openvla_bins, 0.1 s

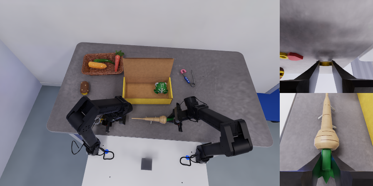R 178 165 980, -69 33 65, 2 -88 47, 19. L -227 167 971, -64 35 68, -5 87 -50, 24. Camera 957, 2 -50 -86

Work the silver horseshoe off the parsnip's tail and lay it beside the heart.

128 128 128 128 128 128 0 129 129 130 128 129 128 0
